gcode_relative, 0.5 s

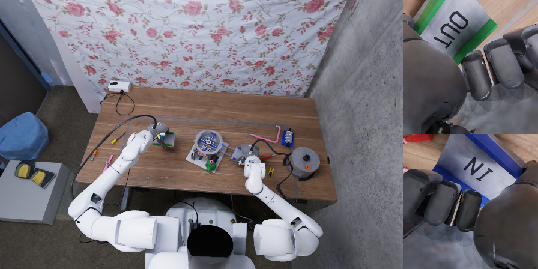R 474 -190 93, -1 1 -100, -91 41 1, 77, tips -70 -121 229, -69 -217 230, -21 -142 134, -1 -145 130, 17 -145 120. L 544 248 112, -1 21 -98, 100 -3 -1, 78, tips -88 124 216, -90 221 214, -35 150 115, -15 151 116, 7 157 113. Camera -93 26 1264, 51 0 -86, 5 -100 2

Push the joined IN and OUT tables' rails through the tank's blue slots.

T1 G91 G1 X5.6 Y12.0 Z-0.2 A0.0 B0.0 C0.0 S34.5
T2 G91 G1 X0.0 Y0.0 Z0.0 A0.0 B0.0 C0.0 S34.8
